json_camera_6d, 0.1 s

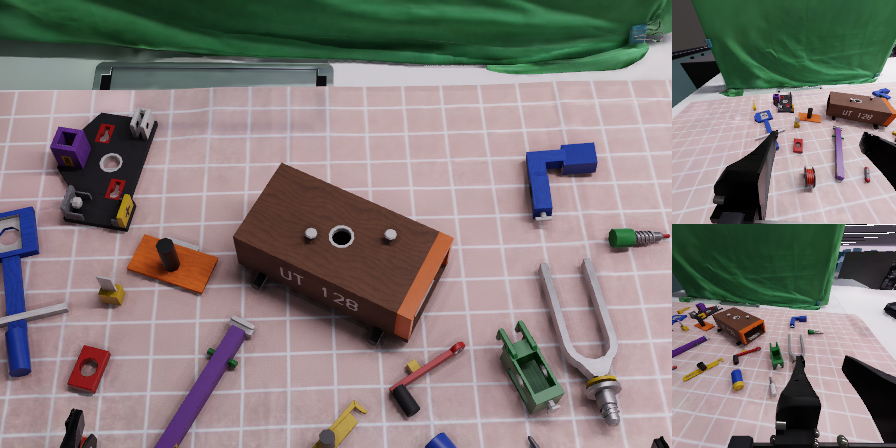R 285 180 691, -13 -66 74, 99 -14 5, 53. L -261 154 691, 11 -69 72, 99 14 -2, 99. Camera 861, 0 -49 -87
{"right": {"position": [0.285, 0.180, 0.691], "rotation": [-0.066, -0.743, -0.666, 0.989, -0.136, 0.054], "gripper": 0.053}, "left": {"position": [-0.261, 0.154, 0.691], "rotation": [0.089, -0.714, -0.695, 0.990, 0.140, -0.018], "gripper": 0.099}}

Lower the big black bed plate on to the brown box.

{"right": {"position": [0.268, 0.161, 0.688], "rotation": [-0.167, -0.785, -0.597, 0.965, -0.253, 0.062], "gripper": 0.025}, "left": {"position": [-0.267, 0.114, 0.689], "rotation": [0.096, -0.746, -0.658, 0.993, 0.116, 0.013], "gripper": 0.099}}
